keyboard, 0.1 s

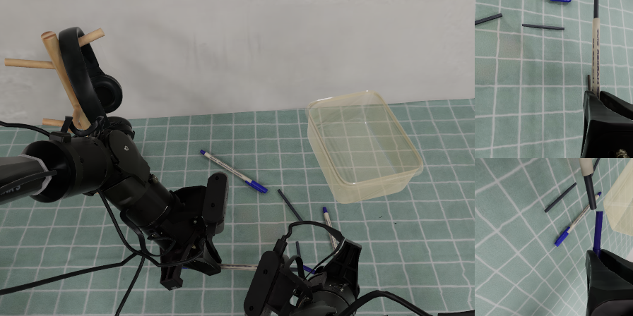R 110 529 180, 28 80 53, 38 -60 70, 6. L -56 538 213, 48 85 -22, -7 -21 -98, 8. Camera 641, -3 80 60, 100 4 0

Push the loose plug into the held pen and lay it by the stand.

R> a4 x6 L> x8
